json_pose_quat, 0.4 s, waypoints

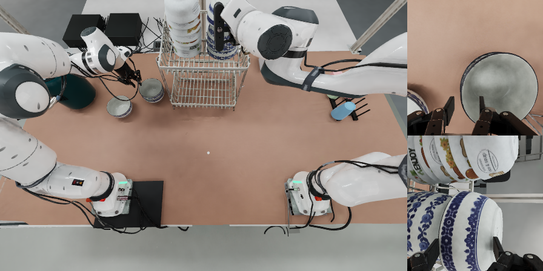R 573 -77 537, 90 18 -40, 40 7 91, 76. L 587 436 144, 3 -16 -99, 19 -97 17, 39. Camera -55 18 936, 36 1 -93, -1 -100 -2
{"right": {"position": [0.573, -0.077, 0.537], "rotation": [0.345, 0.535, 0.645, 0.423], "gripper": 0.076}, "left": {"position": [0.587, 0.436, 0.144], "rotation": [0.083, 0.992, 0.095, 0.008], "gripper": 0.039}}

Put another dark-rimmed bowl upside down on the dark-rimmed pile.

{"right": {"position": [0.572, -0.078, 0.522], "rotation": [0.357, 0.527, 0.635, 0.438], "gripper": 0.036}, "left": {"position": [0.586, 0.440, 0.119], "rotation": [0.083, 0.992, 0.095, 0.009], "gripper": 0.040}}
